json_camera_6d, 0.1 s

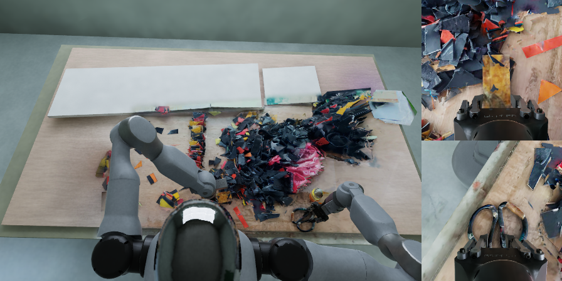R 473 385 1181, -29 57 77, -48 -78 40, 32. L 26 295 1216, 19 42 89, 19 87 -45, 52. Camera 1230, 2 -46 -89
{"right": {"position": [0.473, 0.385, 1.181], "rotation": [-0.829, 0.252, -0.499, -0.476, -0.785, 0.396], "gripper": 0.032}, "left": {"position": [0.026, 0.295, 1.216], "rotation": [0.964, -0.252, -0.088, 0.187, 0.873, -0.451], "gripper": 0.052}}

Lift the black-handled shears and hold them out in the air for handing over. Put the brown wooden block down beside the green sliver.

{"right": {"position": [0.472, 0.385, 1.181], "rotation": [-0.828, 0.252, -0.501, -0.478, -0.785, 0.394], "gripper": 0.000}, "left": {"position": [0.025, 0.294, 1.216], "rotation": [0.964, -0.255, -0.079, 0.194, 0.873, -0.447], "gripper": 0.011}}
